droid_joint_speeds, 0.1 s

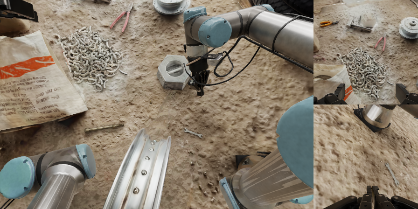R joints 107 -70 102 -82 -92 -34, 330 -182 105, -60 -22 -77, -67 65 35, 5. L joints -75 -54 -112 -74 82 -168, 382 343 450, 51 0 -86, 1 -100 1, 88. Camera 72 3 770, 29 0 -96, 2 -100 0

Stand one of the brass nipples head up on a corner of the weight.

[0.00, 0.00, 0.00, -0.01, -0.01, 0.01, 1.00, 0.00, 0.00, 0.00, 0.00, 0.00, 0.00, 0.00]
